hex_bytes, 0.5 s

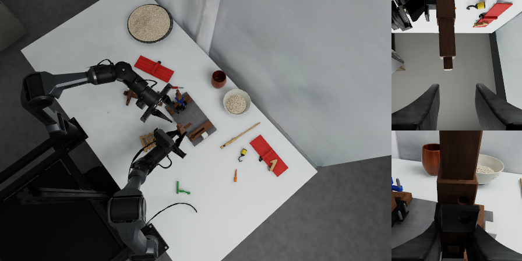R -59 1013 259, 64 31 70, 74 -2 -67, 22. L -87 866 286, 74 45 -50, 59 -8 80, 33. Camera 1132, 0 97 26, 100 0 0

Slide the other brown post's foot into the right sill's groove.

55B8E78BF627791896FFF81D7CC70683385EB5FA90
